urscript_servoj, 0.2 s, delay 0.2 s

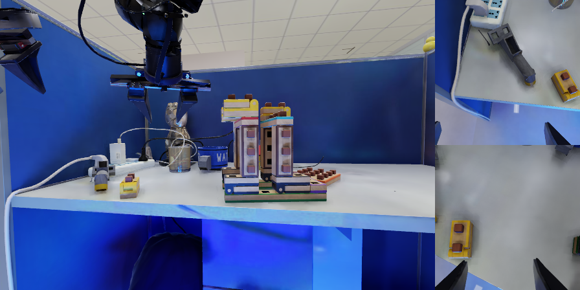R joints 57 116 101 -39 28 31, 353 88 163, 65 19 -74, 28 -96 0, 49. L joints 6 51 49 -39 7 7, 286 318 212, 74 -4 -67, -6 -100 0, 77. Camera -54 -23 124, 100 1 -4, 1 -100 -1
servoj([1.0026, 2.0172, 1.7701, -0.6856, 0.4844, 0.5426]) # right
rq_move(112) # right
servoj([0.1113, 0.8863, 0.8563, -0.6799, 0.1283, 0.1242]) # left
rq_move(33) # left

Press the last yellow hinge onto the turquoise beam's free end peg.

servoj([1.0495, 2.1419, 1.8226, -0.6081, 0.5417, 0.5792]) # right
rq_move(109) # right
servoj([0.1166, 0.8971, 0.8576, -0.6468, 0.1477, 0.1373]) # left
rq_move(29) # left
